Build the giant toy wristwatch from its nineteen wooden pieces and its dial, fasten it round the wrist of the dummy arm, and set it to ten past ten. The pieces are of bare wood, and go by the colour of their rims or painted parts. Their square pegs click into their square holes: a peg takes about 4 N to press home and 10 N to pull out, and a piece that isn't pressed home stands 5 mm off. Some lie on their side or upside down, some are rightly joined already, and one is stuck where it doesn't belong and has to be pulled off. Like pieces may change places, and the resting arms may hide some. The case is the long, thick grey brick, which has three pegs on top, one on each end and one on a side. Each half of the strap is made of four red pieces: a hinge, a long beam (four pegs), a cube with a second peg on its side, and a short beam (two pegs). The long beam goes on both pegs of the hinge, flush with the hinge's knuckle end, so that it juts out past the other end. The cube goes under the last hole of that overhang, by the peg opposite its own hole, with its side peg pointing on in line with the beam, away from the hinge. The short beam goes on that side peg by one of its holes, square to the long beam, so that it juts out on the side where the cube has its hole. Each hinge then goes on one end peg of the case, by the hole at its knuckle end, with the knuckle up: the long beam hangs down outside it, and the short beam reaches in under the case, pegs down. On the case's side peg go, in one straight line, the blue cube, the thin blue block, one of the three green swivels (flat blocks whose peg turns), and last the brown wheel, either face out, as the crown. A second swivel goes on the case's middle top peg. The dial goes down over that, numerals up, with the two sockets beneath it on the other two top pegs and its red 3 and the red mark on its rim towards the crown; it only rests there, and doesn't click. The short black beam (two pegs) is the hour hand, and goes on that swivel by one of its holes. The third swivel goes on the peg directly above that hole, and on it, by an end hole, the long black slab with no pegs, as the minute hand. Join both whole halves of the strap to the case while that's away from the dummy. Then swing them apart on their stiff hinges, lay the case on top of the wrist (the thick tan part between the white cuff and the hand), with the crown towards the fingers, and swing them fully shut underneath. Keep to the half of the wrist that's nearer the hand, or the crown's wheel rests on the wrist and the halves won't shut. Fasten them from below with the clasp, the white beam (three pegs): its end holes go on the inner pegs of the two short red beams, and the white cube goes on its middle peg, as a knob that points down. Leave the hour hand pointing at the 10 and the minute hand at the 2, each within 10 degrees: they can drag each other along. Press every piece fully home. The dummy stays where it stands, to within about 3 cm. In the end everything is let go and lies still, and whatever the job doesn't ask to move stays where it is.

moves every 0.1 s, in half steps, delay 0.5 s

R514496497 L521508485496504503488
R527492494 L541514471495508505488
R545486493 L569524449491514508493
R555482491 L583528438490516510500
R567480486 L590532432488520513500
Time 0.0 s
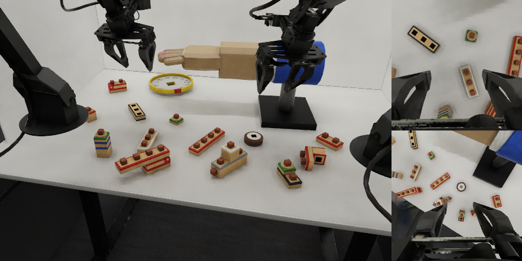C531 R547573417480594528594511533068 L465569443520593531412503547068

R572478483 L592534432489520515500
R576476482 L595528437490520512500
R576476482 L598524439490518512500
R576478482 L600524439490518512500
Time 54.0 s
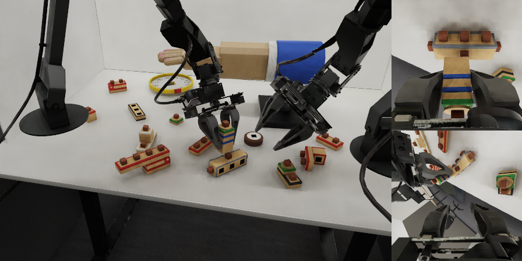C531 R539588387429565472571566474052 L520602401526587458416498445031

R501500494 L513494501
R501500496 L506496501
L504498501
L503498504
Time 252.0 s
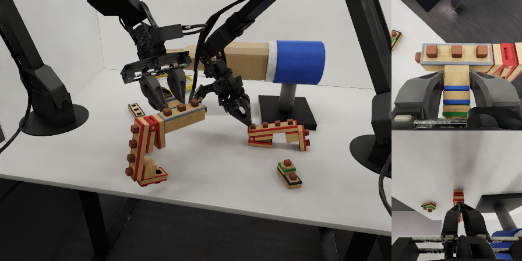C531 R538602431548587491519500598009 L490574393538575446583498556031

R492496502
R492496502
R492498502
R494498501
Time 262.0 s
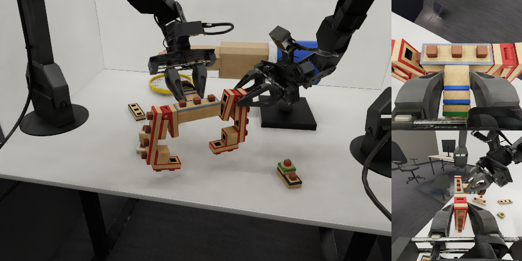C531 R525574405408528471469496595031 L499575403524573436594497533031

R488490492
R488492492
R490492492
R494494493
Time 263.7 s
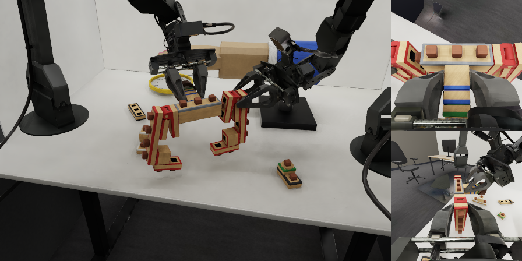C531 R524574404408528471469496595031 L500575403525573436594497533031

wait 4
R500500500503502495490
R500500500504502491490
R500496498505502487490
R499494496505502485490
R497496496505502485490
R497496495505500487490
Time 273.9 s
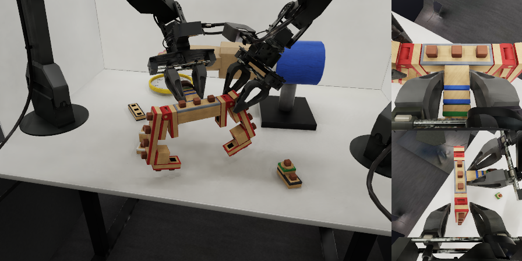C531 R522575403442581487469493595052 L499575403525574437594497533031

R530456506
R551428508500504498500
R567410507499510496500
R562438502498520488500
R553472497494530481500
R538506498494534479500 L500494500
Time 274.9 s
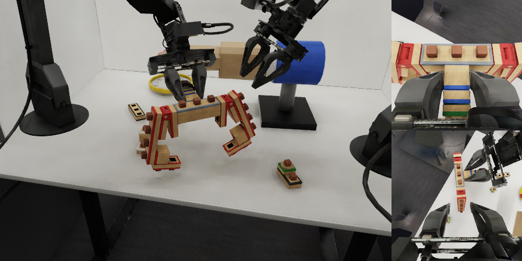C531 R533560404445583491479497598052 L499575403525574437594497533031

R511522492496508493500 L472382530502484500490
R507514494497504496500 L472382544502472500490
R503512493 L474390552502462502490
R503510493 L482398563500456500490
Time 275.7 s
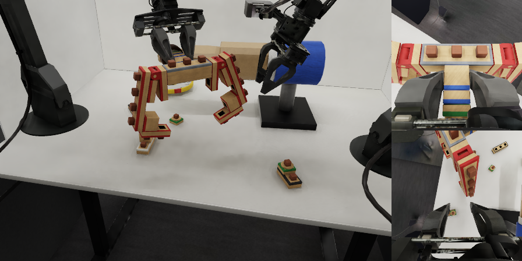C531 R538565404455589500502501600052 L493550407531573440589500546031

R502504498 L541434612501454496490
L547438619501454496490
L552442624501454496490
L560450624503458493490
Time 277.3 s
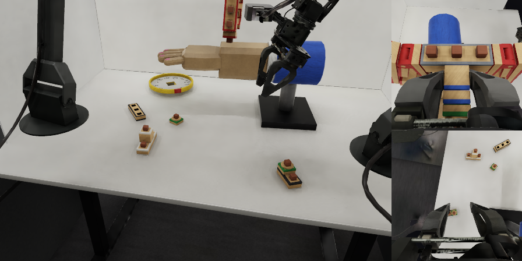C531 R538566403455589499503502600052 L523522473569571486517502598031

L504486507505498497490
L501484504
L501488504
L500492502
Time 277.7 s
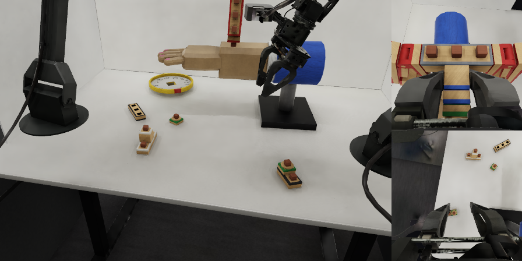C531 R538566403455589499503502600052 L524523475569571488515502599031

L502494500
L502496500
hold
hold
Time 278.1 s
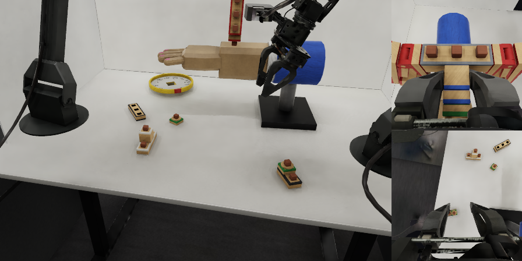C531 R538566403455589499503502600052 L524522475570571489515500599031

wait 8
L499500496
L498504490
L497508486
L497508484
L498508482498502500490
L497506484
L497510486
L496514493
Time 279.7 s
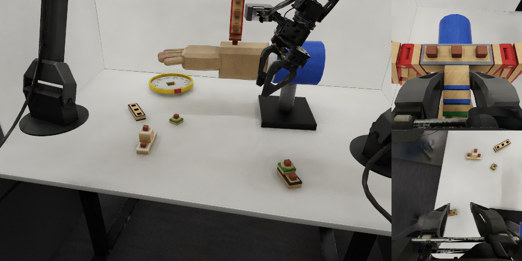C531 R538566403455589499503502600052 L524523475570570491514499599031

L499516494
L499518494
L499518496
L497514496
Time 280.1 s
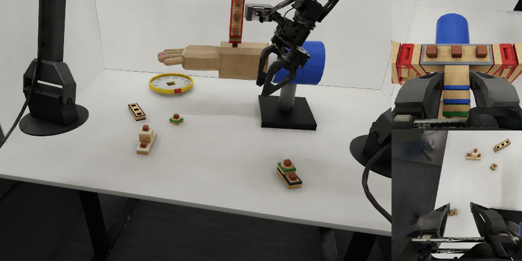C531 R538566403455589499503502600052 L524524473570570490515500599031

L499512494
L499514494
L499516494
L497518495
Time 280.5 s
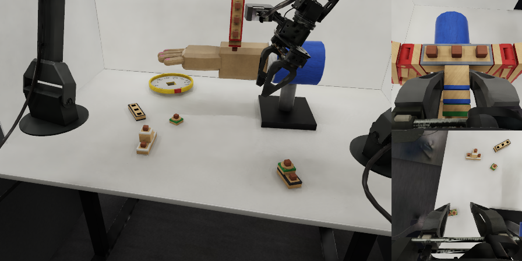C531 R538566403455589499503502600052 L524526473570570490515500599031

L497518495
L497514495
L497512495
L499514494
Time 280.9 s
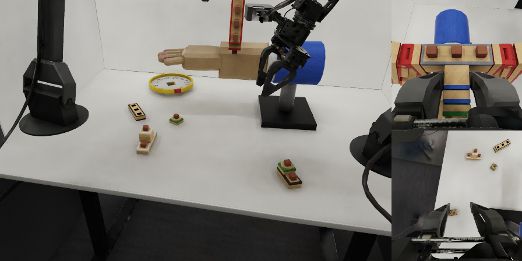C531 R538566403455589499503502600052 L524528473571570490515500599031

L499516494
L499518494
L497520495
L497514495
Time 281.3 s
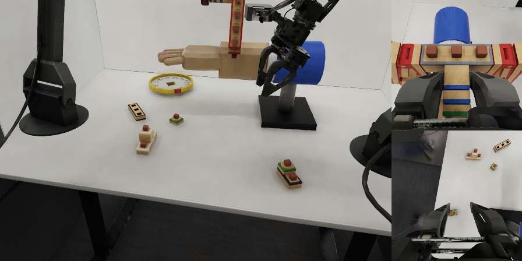C531 R538566403455589499503502600052 L524531473570570490515500599031

L498512492
L498514492
L497516495
L499518494
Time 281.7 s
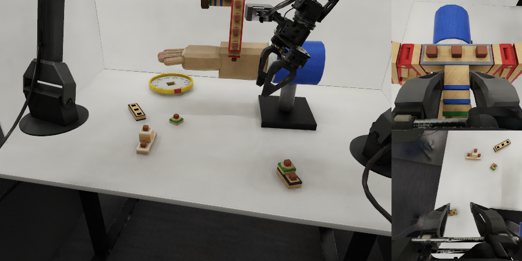C531 R538566403455589499503502600052 L524533473571570490515500599031

L497518495
L499514494
L497516495
L497516495
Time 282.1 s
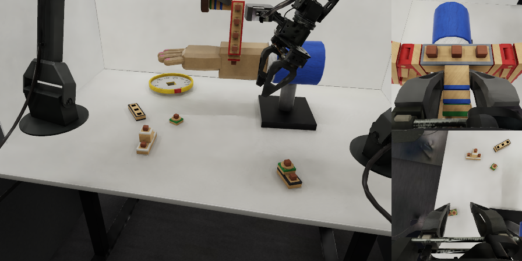C531 R538566403455589499503502600052 L524535473571570490514500599031

L498520492
L497520495
L498520492
L497516495
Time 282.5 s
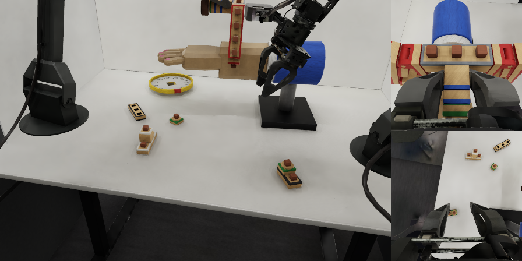C531 R538566403455589499503502600052 L524537473571570490514499599031

L499518494
L499522494
L497522495
L497524495
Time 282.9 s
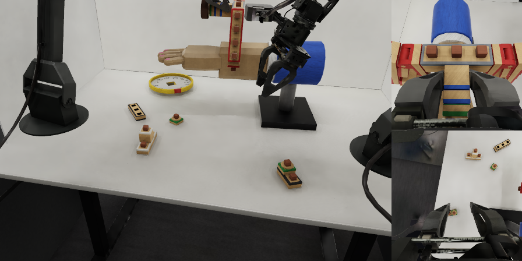C531 R538566403455589499503502600052 L524540473571570490514499599031

L499524494
L499522494
L500520498
L500520502
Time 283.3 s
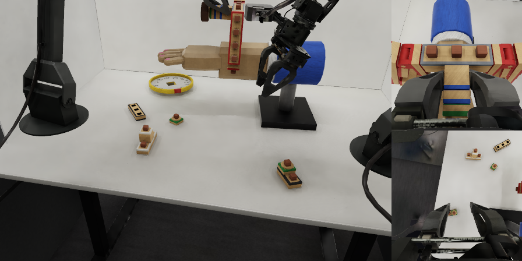C531 R538566403455589499503502600052 L524541473571570491514499599031

L500520508
L500522512
L502520510
L500520510
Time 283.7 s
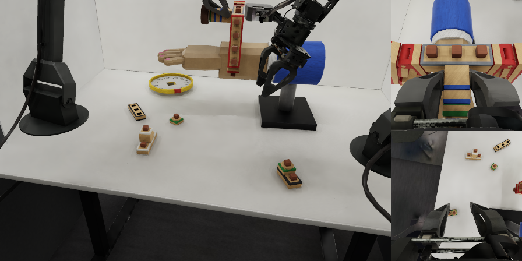C531 R538566403455589499503502600052 L524543473571570491514498599031

L499522513
L499522516
L497522517
L497520515
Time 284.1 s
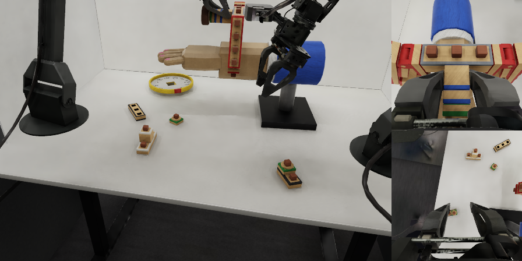C531 R538566403455589499503502600052 L524543474571570491515498599031

L493520506
L492522500
L491522498
L491520498
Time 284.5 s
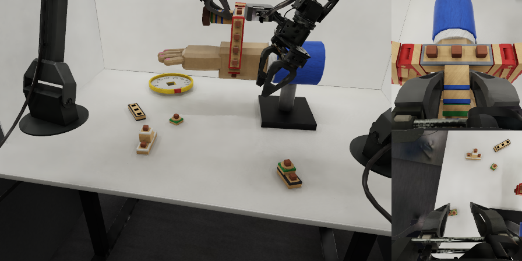C531 R538566403455589499503502600052 L525544476571570490515498599031

L491514498
L492512500
L492512500
L492512500
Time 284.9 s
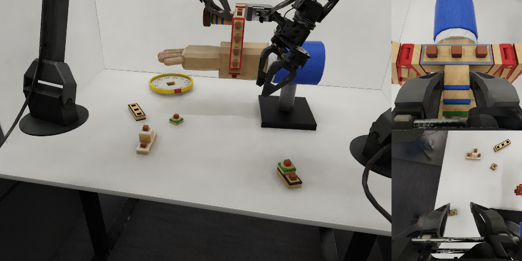C531 R538566403455589499503502600052 L525545476571570490515498599031

L492510502
L494506501
L498506498
hold
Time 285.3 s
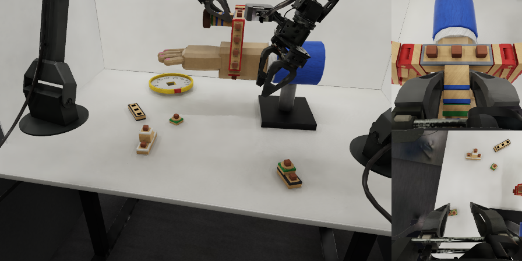C531 R538566403455589499503502600052 L525546476571570490515499599031

hold
hold
hold
R505492525498516502460
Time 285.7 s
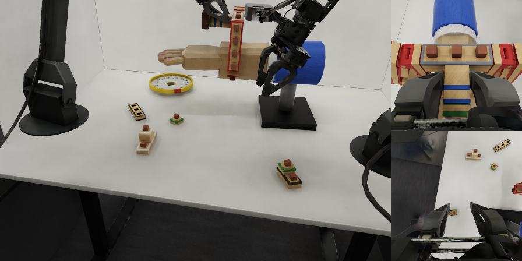C531 R538566403455589499503502600052 L524547476570570490515500599031

R510484549499534506460
R517474580498556511460
R521468600499568513479
R523462610499574513500
R525462609500574512500
R525460611501574514500
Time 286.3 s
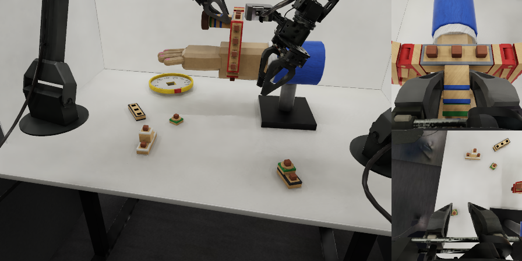C531 R539565405454589502510504599021 L524547476570570490515500599031

R525460613503574514500
R527460613502574512500
R529460610502574510500
R529458610502572510500
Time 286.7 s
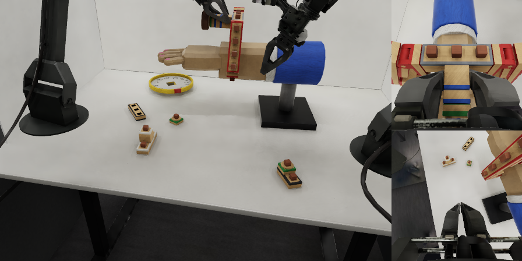C531 R542560422453586520551508585000 L524547476570570490515500599031

R529458610504570509500
R527456611504570509500
R524456607504568509500
R515458595506558507500
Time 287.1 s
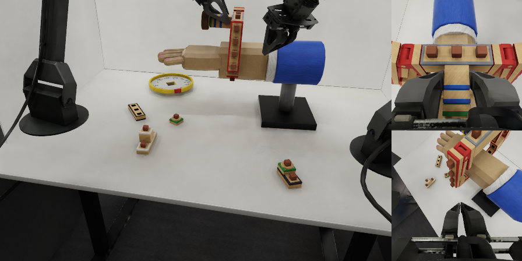C531 R546555440461584539584515552000 L524547476570570490515500599031

R515460583505550505500
R507470554506526501500
R501478526506508499500
R499480513506500499500
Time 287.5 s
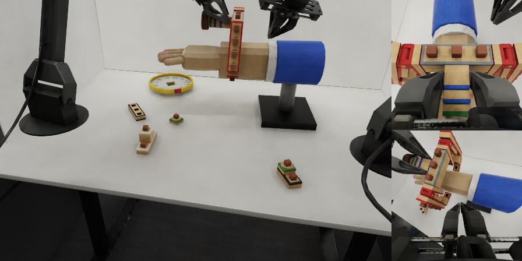C531 R552550458477583551597523507000 L524547476570570490515500599031

R496482509
R495482507506500499500
R497482507
R497484505
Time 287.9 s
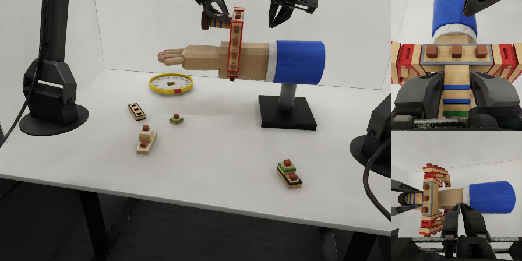C531 R554548468486582555596525486000 L524547476570570490515500599031

R496486503
R498490502
R500492500
R500496500
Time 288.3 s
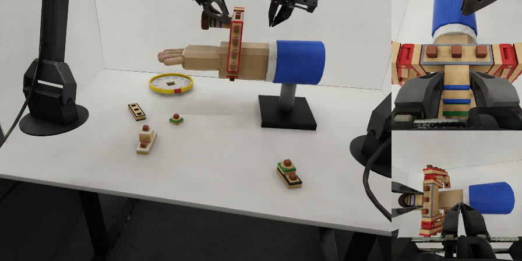C531 R554547468487582556596525486000 L524547476570570490515500599031

R500496500
hold
hold
hold
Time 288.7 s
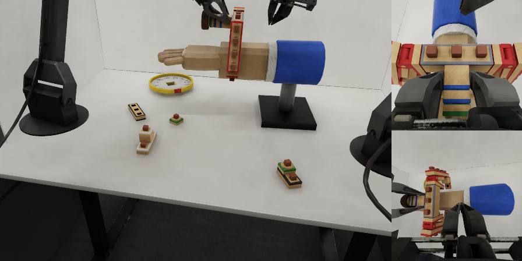C531 R554546469487581557596525487000 L524547476570570490515500599031

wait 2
L500504502500498498490
L498510502501496496490
L498508502501496494490
L498506502
L497506505
L497502505
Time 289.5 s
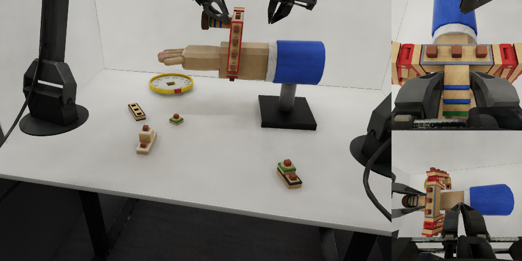C531 R554546469487581557596525487000 L524547476570570489515500599031

L495504505
L497508505
L497510505
L495506505
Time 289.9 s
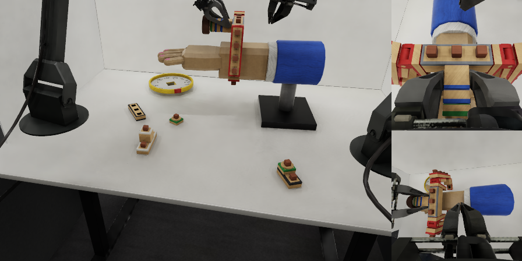C531 R554546469487581557596525487000 L525550476572569490514500599031

L495508505
L495510507
L495512507
L495514505
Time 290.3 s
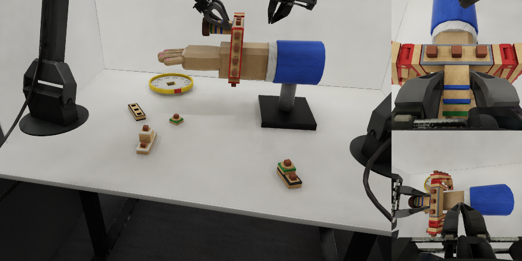C531 R554546469487581557596525487000 L525552476572569490514499599031

L495514505
L495510505
L495510507
L495510505
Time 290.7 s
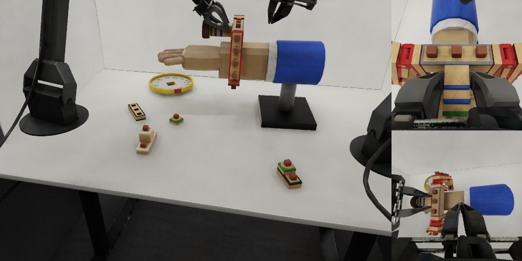C531 R554546469487581557596525487000 L525553476572569490514499599031

L495512505
L495512505
L495510507
L495512505
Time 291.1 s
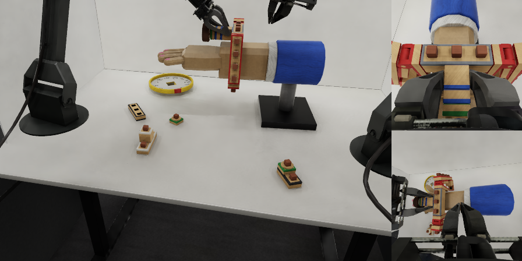C531 R554546469487581557596525487000 L525556475572569490514499599031

L495510505
L495510505
L495508505
L495508505
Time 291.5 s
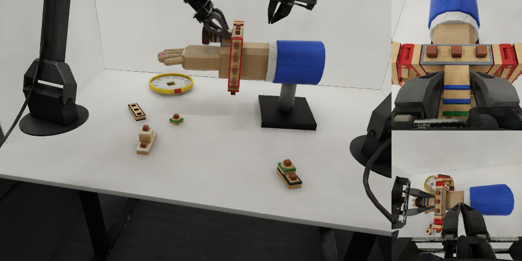C531 R554546469487581557596525487000 L525558475572569490514499599031

L495508505
L495510505
L495510505
L493512506
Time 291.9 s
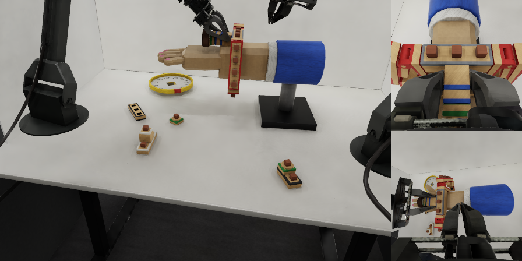C531 R554546469487581557596525487000 L525559476572568490514499599031

L495516505
L493518504
L493516504
L493516504
